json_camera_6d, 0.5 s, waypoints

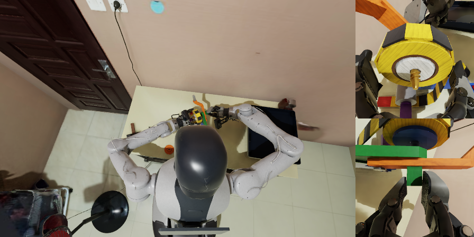R 211 -44 1139, -87 -3 49, -28 -78 -56, 21. L 133 -13 1138, 92 -36 16, 39 90 -21, 100. Camera 1227, -1 -34 -94
{"right": {"position": [0.211, -0.044, 1.139], "rotation": [-0.394, 0.624, -0.674, -0.285, -0.781, -0.556], "gripper": 0.021}, "left": {"position": [0.133, -0.013, 1.138], "rotation": [0.063, -0.255, -0.965, 0.390, 0.896, -0.212], "gripper": 0.100}}

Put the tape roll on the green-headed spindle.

{"right": {"position": [0.211, -0.044, 1.139], "rotation": [-0.397, 0.624, -0.673, -0.284, -0.781, -0.557], "gripper": 0.000}, "left": {"position": [0.143, -0.017, 1.139], "rotation": [0.063, -0.257, -0.964, 0.389, 0.896, -0.213], "gripper": 0.061}}
